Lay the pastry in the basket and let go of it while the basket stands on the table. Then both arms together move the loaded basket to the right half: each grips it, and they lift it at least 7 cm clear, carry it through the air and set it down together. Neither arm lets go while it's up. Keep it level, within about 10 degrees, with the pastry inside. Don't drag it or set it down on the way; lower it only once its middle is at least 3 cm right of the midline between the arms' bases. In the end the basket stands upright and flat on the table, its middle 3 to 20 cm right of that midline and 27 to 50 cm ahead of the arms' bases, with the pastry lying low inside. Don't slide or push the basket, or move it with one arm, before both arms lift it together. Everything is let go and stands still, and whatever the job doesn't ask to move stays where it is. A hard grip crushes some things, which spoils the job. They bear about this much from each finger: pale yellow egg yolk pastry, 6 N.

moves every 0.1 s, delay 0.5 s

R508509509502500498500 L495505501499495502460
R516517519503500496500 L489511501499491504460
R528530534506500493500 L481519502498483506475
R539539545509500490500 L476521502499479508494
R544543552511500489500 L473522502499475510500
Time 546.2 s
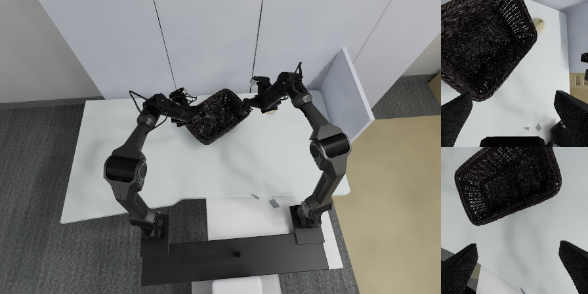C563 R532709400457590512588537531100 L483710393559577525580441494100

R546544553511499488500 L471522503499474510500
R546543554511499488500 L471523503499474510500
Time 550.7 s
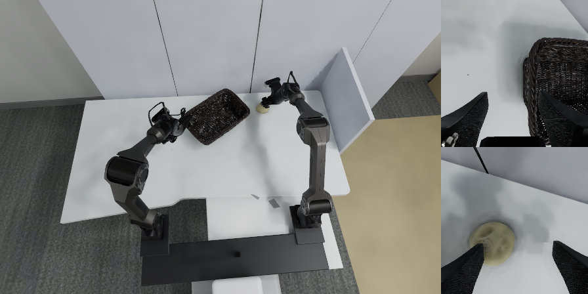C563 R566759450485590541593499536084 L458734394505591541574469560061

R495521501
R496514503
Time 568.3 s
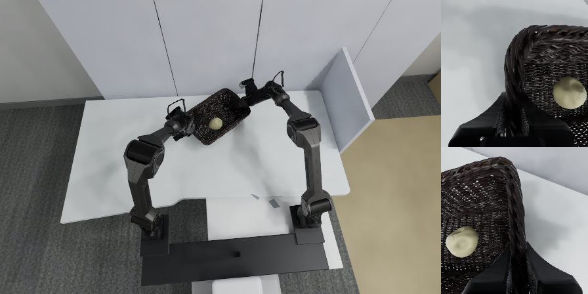C563 R524744439445579528575531559013 L468743403502593536575475561012

R561496465 L562493468
R551516474502501501490 L550514477
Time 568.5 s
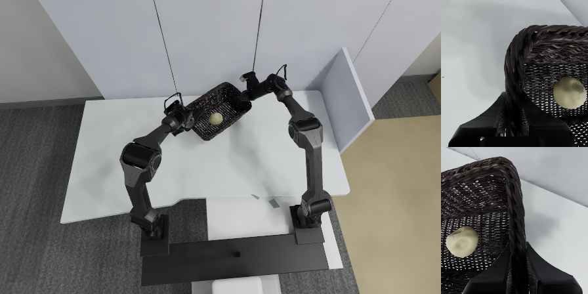C563 R525732439445578529575531559013 L469732403502593537575475561012

R541535482503502501490 L538534485
R522552492503502501490 L521552496503501499490
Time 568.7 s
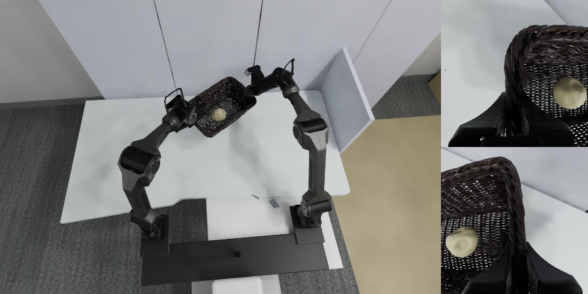C563 R531726436446579529575530559013 L474726400502593537575474561012

R510560499502502501490 L509561503503501499490
R503550504 L502551507
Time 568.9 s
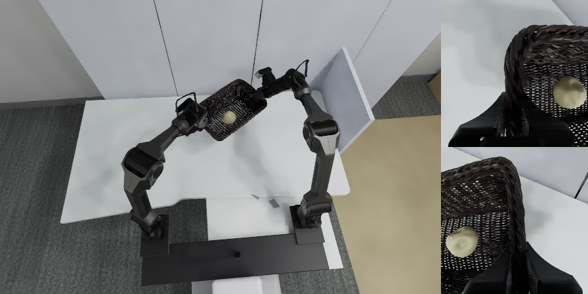C563 R542724430446579528575530559013 L486725394503593536575474561012

R501539504 L501540507
R501526503 L500526506
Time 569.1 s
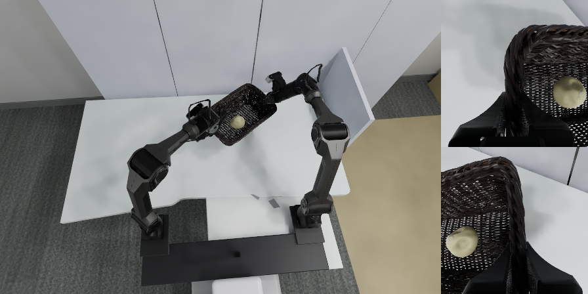C563 R552729424445579528574531559013 L496729388502593536575474561012

R501519503 L500519506
R501511502 L500512505
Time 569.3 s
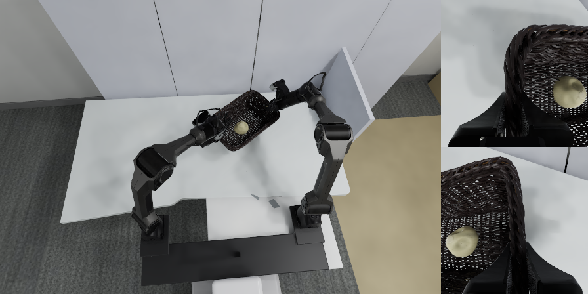C563 R554736423445579529575531559013 L498736387502593537575474560012

R501507501 L500506505
R501503501 L500503504
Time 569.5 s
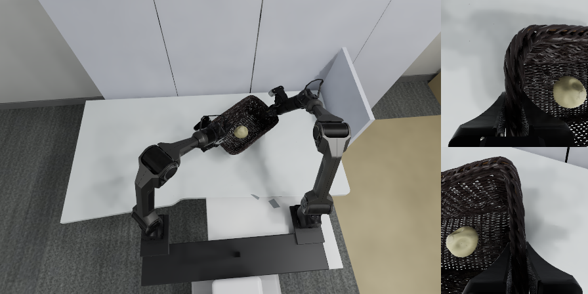C563 R554745423445578529575531559013 L498745387502593537575474560012

R501503501 L499502504
R501503501 L500502504
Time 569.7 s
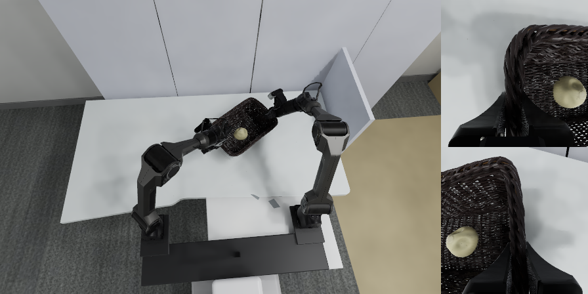C563 R554749424445578529575530559013 L498749387502593538576474560012

R501503501 L500502504
R500502501 L500502503
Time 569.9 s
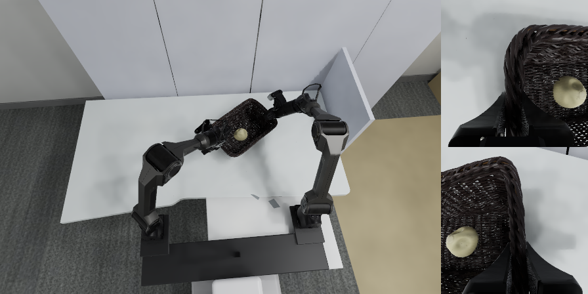C563 R554750424445578530575530559013 L498751388502592538576474560012

R500502500 L500501503
R500502499
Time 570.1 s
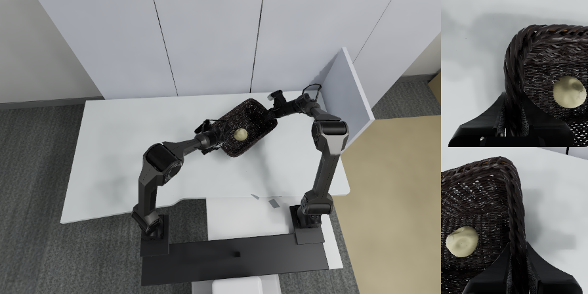C563 R554750424445578530575530559013 L498751388502592538576473560012

R500502499
R500502499
R500502499
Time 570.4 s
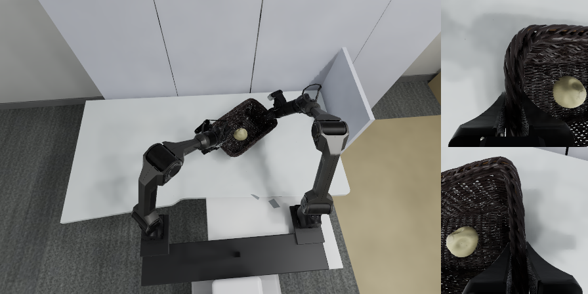C563 R554750424445578530575530559013 L498751388502592539576473559012

R500502499
hold
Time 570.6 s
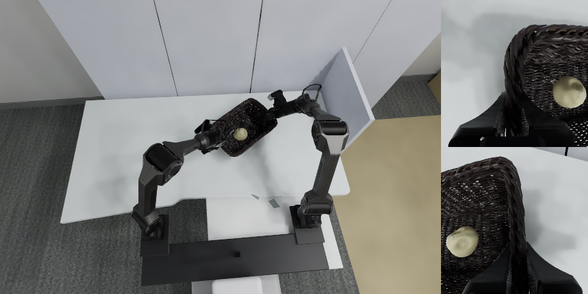C563 R554750424445578531575530559013 L498751388502592539576473559012

R500502499
hold
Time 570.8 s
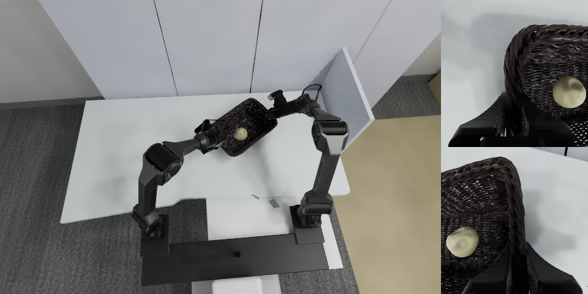C563 R554750424445577531575530559013 L498751388503592539576473559012

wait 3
R500501499500500500540 L500501500500499499540
R500501499500500500540 L500501500500499500540
R501501500500500499538 L499501498499501501538
R502497504502500499518 L496502495498503504519
R502496505502500499505 L497501495499503504506
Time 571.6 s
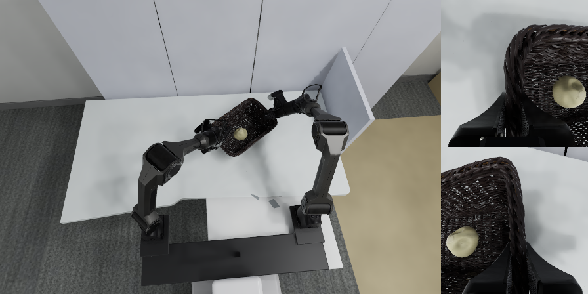C563 R554750424445577531575530559013 L498751389503592539576473559012

R502496504 L497501496499502504500
R502496504 L498500497499502503500
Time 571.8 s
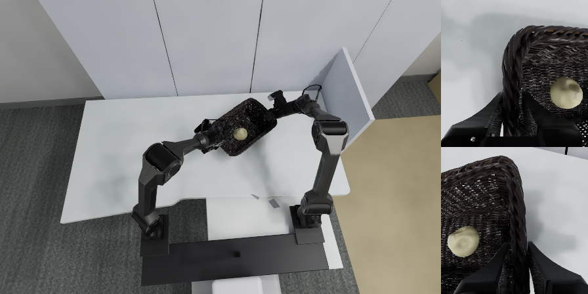C563 R554751424444577530575531558032 L499751390505592540574470561031

R501497504 L499500498
R501497503
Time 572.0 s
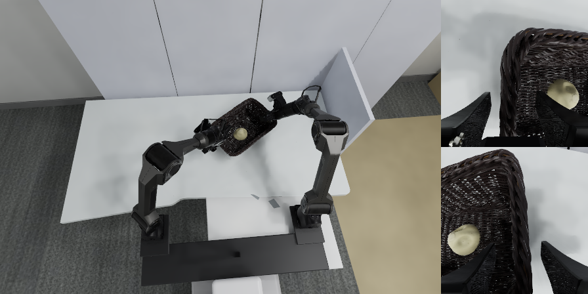C563 R554752423444578529575532558057 L499751390505591540573469561056

R501498502 L502499499
R505493499 L501492496
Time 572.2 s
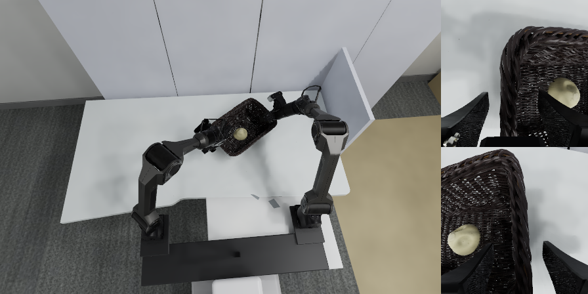C563 R554751423444578529575532558060 L498751390505592540573470561059

R510486496 L500485493
R519473490 L499468487501499499500
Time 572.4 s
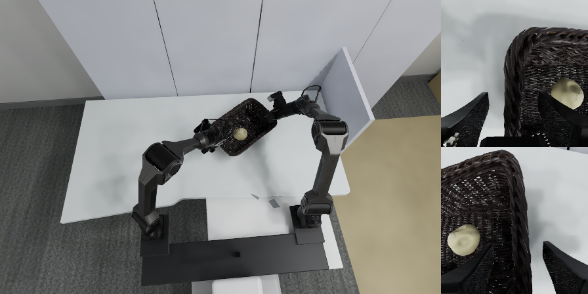C563 R554751423444578530575532558060 L498751389504592539574471560059

R525462484501500501500 L498454482
R527462480 L497453480502499498500
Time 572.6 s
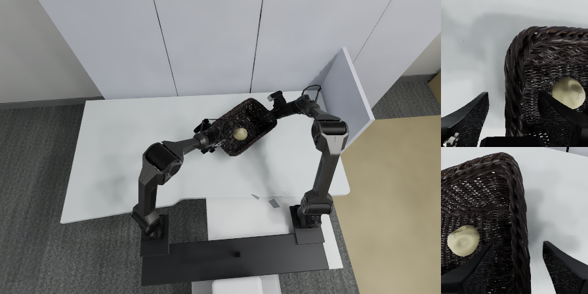C563 R554751424444578530575531558060 L498751389503592539575472560059

R524467479500500501500 L496458481
R514482483 L497474488
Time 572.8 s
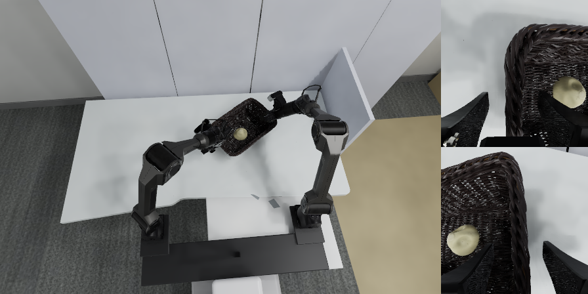C563 R555750424445578530575530559060 L498750388503592539576473559059

R505493488 L498487494
R500500491497499501500 L498494498
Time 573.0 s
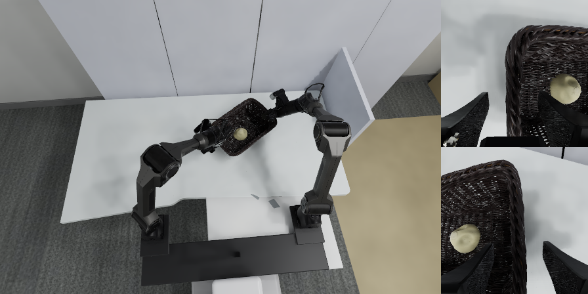C563 R558745423445577532575529560060 L498746387503592539575472559059

R499502492497499501500 L499495500
R499502493497500501500 L500495500
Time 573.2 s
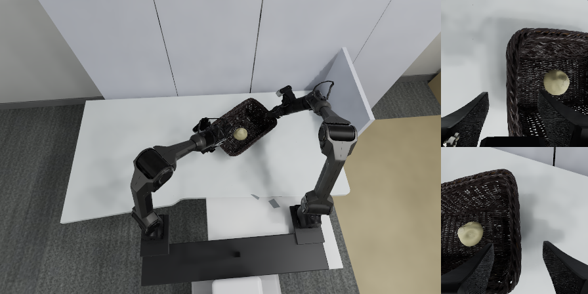C563 R563738422445577533575528560060 L498738383504591540575471560059

R499501494 L500495500
R499501495 L500496500
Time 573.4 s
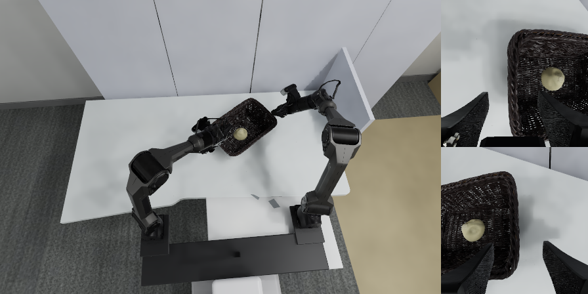C563 R565735420445576534575527560060 L497734381503592540575472560059

R500500497 L500497500
hold
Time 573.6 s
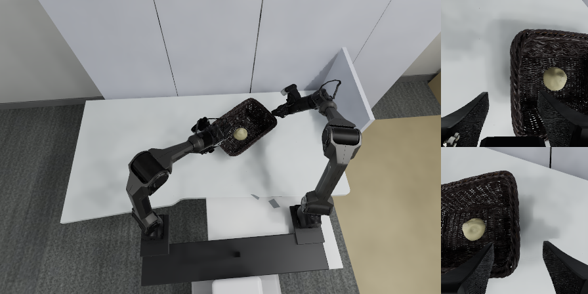C563 R565735420445577533575527560060 L497734381503592540575472560059

hold
hold
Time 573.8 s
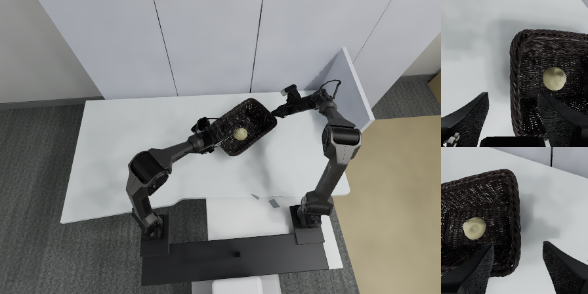C563 R565735419445577533575528560060 L497734381503592540575471560059

hold
hold
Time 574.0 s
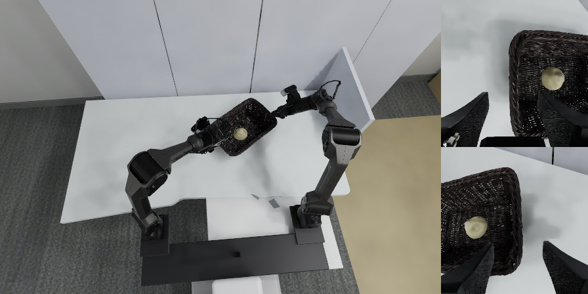C563 R565735418445577532575529560060 L497733381504591540575471560059

hold
hold
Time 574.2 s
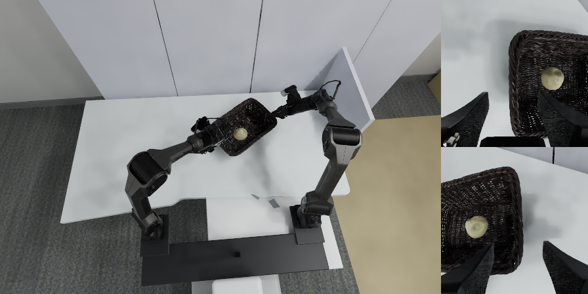C563 R565735418445577532575529560060 L498733381504591540575471560059

hold
hold
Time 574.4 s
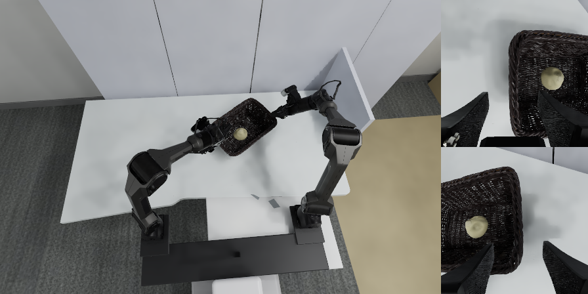C563 R565735418445577532575529559060 L498733381504591540575471560059

hold
hold
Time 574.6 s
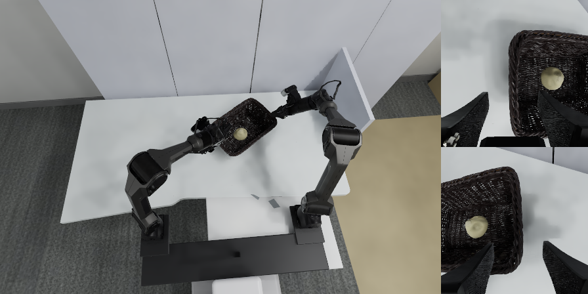C563 R565735418445577532575529559060 L498733381504591540575471560059

hold
hold
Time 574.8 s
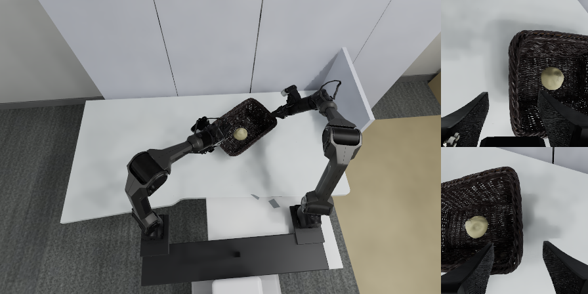C563 R565735418445577532575529559060 L498733381504591540575471560059

hold
hold
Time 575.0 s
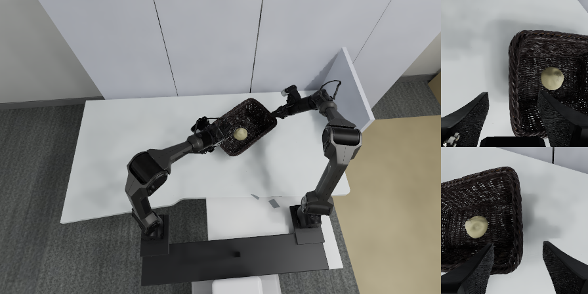C563 R565735418445577532575529559060 L498733381504591540575471560059

done
